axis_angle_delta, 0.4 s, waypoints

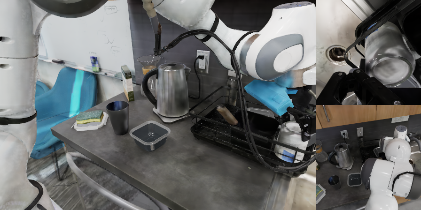R 557 -434 148, 19 -20 -96, 72 69 0, 74. Camera -56 -410 506, 71 53 -46, 57 -82 -5

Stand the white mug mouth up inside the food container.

position: -1.7 -0.1 12.1; rotation: 0.65 0.45 -0.61 2.9; gripper: 3.4
